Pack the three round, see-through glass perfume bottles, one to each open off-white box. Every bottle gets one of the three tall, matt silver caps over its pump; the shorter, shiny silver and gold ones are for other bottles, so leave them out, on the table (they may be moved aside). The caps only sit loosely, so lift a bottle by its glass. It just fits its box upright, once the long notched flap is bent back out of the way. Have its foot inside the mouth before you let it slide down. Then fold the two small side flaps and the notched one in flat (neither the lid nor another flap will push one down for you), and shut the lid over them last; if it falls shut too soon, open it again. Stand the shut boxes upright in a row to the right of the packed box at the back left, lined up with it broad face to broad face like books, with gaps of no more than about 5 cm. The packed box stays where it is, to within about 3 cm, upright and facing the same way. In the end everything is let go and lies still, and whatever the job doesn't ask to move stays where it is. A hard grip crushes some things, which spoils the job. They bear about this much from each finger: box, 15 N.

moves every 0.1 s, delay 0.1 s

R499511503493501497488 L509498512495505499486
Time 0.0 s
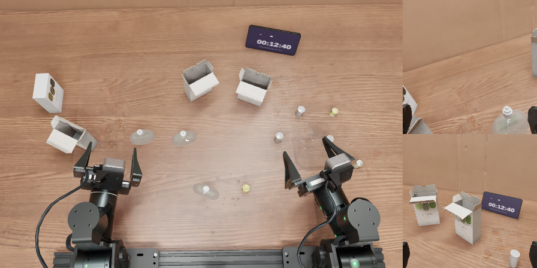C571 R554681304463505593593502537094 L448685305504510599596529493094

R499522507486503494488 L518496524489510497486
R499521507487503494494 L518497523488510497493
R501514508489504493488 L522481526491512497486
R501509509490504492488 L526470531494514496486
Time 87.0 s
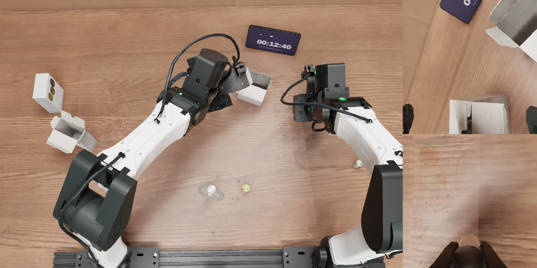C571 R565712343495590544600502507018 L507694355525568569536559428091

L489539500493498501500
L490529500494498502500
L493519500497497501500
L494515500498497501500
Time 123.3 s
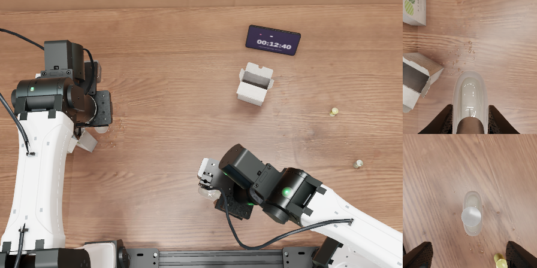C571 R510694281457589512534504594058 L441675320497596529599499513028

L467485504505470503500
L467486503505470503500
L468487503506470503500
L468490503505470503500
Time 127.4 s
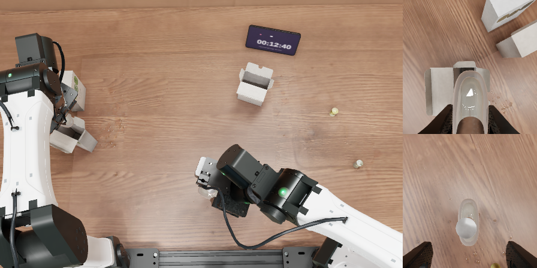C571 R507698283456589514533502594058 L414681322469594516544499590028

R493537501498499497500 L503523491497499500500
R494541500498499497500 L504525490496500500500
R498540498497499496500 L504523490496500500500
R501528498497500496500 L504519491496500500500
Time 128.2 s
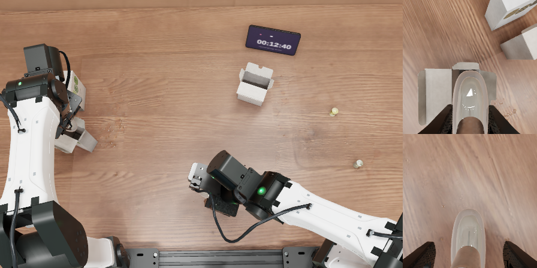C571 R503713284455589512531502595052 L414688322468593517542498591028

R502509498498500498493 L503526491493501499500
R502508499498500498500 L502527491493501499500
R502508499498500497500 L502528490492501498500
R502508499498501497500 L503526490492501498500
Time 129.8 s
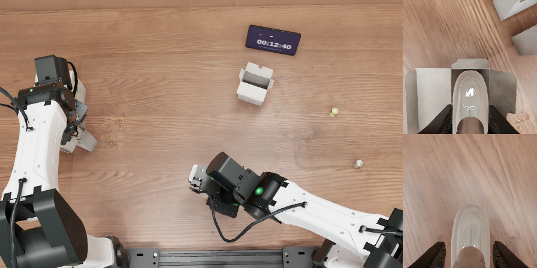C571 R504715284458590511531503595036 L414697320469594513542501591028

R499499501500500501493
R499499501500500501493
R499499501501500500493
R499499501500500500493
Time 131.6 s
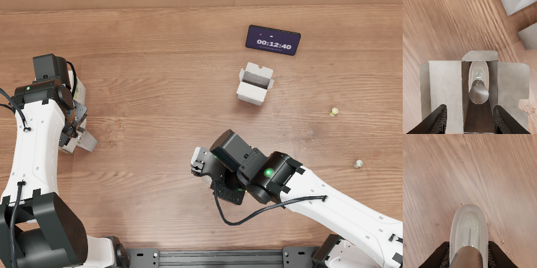C571 R507698290460591511534504594028 L416694318470595510542504591039

R505457525502497505500 L512479503504499501500
R505460526501497504500 L505482506505499502500
R507461526501497504500 L502484507505499502500
R503470519502497504500 L501484506505499502500
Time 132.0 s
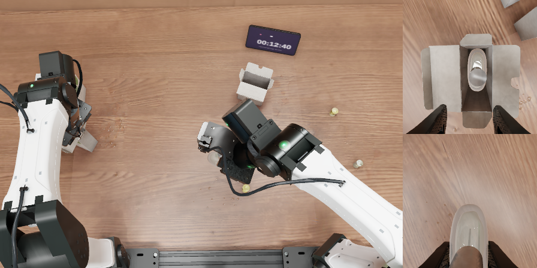C571 R510685299460591512535504594028 L419692317470595509543504590039

R505474522502497505500 L501484506505499502500
R508477526501497504500 L501484506505499502500
R512477533501498504500 L501487505504499502500
R512481536501497504500 L500492503
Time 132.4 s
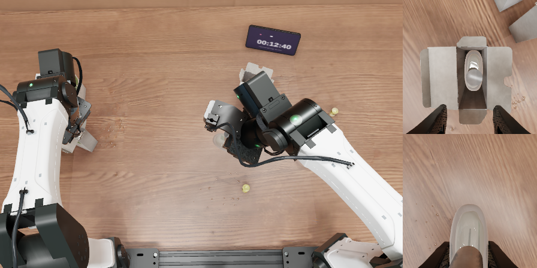C571 R513679308459590513536503593028 L419689318470594512542502591039

R513486536501497504500 L500497501
R513490538501496504500
R509492526501496504500
R509492527502496504500
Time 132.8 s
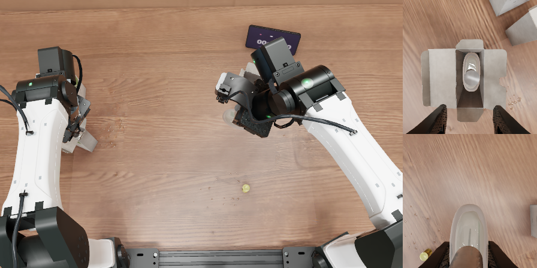C571 R519676321459590513537504593028 L419688319468594513541501591039

R510492529501497504500
R514493537502498504500
R511495528501498504500
R511496527501497504500
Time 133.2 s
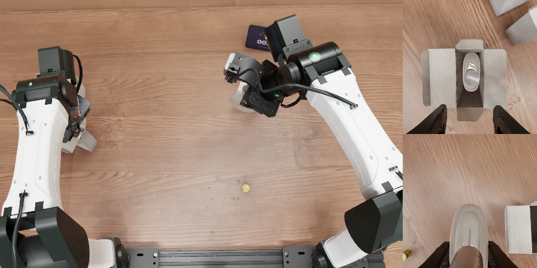C571 R523676331459590514538503593028 L419687319468594513541501591039

R511496530501497504500
R513497536502498504500
R511498528501498503500
R509498523501498503500
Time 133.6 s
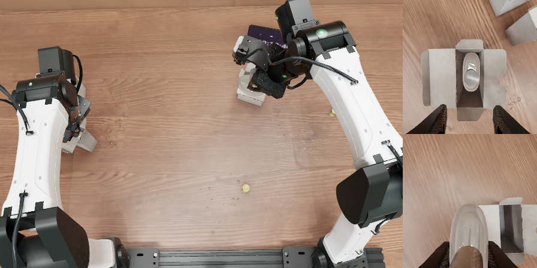C571 R527678342459590514538503592028 L419687319468594513541501591039

R507497519501498504500
R506497518501498504500
R506498515500499503500
R504497513500499503500
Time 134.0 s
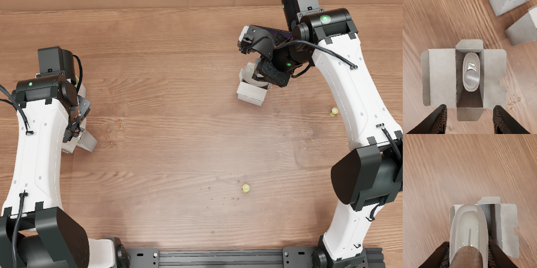C571 R530679349460591514538503592028 L419687319468594513541501591039

R504496510501499504500
R504496509501499504500
R504496508500499504500
R503496509500499503500
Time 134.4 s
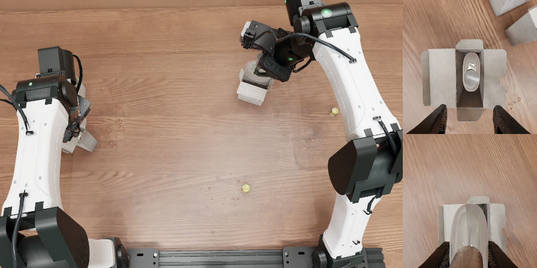C571 R532680352460591514538503592028 L419687319468594513541501591039

R503497508500499503500
R502496506501499504500
R502495503501499504500
R501494501500499504500
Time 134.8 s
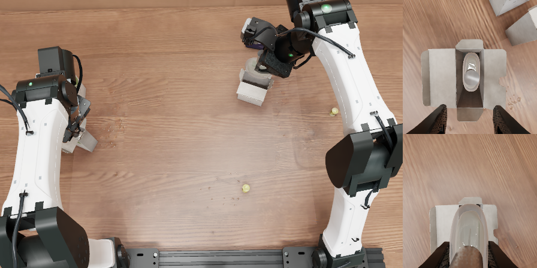C571 R532681355460591513538503592028 L419687319468594513541501591039

R500494501500499504500
R500495501500499504500
R500496500500499503500
R500497499
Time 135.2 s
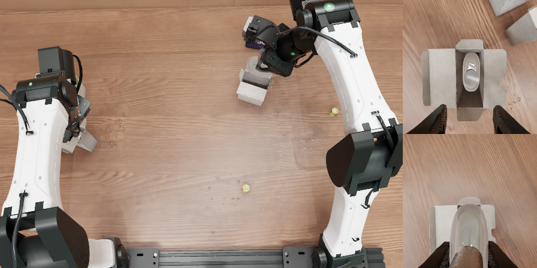C571 R533680355459590514538504592028 L419687319468594513541501591039

R499498499
hold
hold
hold
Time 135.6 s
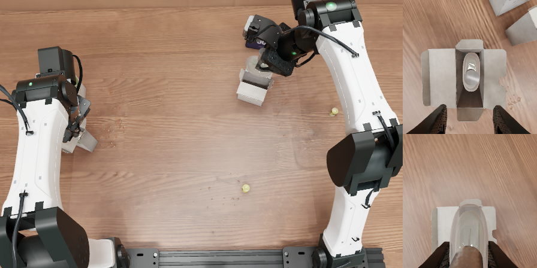C571 R532679355457589513537504593028 L419687319468594513541501591039

hold
R502506499501499500500
R503512497501498500500
R504520496
R503521492
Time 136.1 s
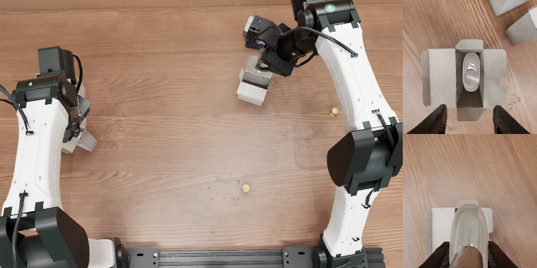C571 R533682356457589513536504593028 L419687319468594513541501591038

R502516493500498499500
R501512492
R500509494
R501509494
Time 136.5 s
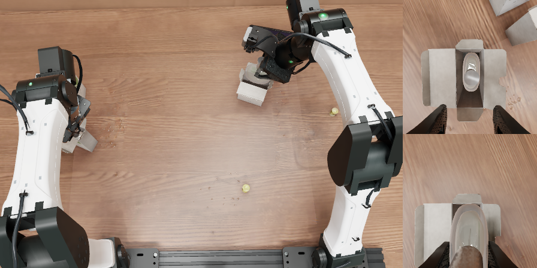C571 R533690356457590511535505594028 L419687319468594513541501591038

R500507493
R500505493500500500500
R500503493
R499501494
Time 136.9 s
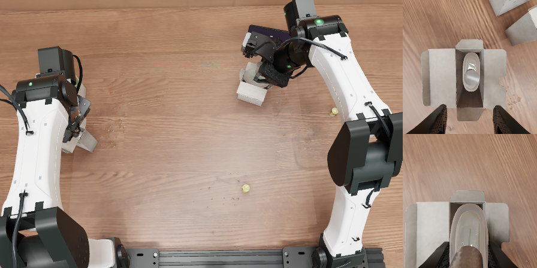C571 R533695355457590510535506594028 L419687319468594513541501591038

R499503494
R499503495502500500500
R499503495
R499500494
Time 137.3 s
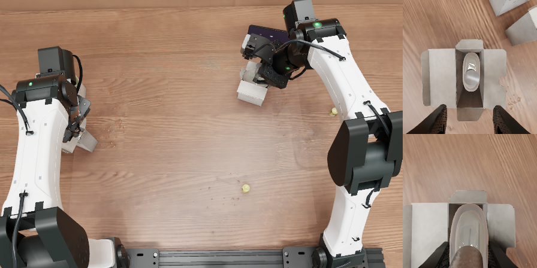C571 R533697356457590511535505594028 L419687319468594513541501591038

R499497494
R500497494
R500497494
R500497494
R500497494
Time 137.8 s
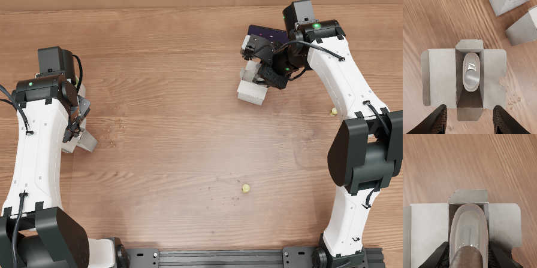C571 R533698356456589511535505594028 L419687319468594513541501591038

R500497494
R501497496
R501497499
R501497500
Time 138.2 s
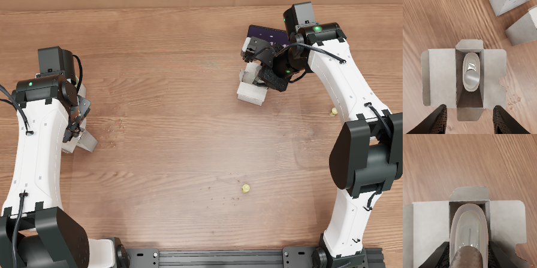C571 R533698354456589511535505594028 L419687319468594513541501591038

R501497500
R501497500
R500497501
R499498501
